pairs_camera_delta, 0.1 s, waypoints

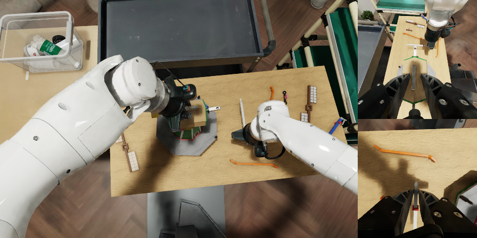R 258 70 789, 4 26 96, -100 6 3, 8. L 26 -29 601, 50 15 85, 13 96 -25, 22. Camera 861, 0 -24 -97

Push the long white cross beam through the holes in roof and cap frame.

R: position x=-11 y=+8 z=-16 rotation rx=-0.2 ry=+0.0 rz=+0.0 grip=-8 | L: position x=-8 y=-4 z=-16 rotation rx=+0.3 ry=-0.1 rz=-0.3 grip=+1
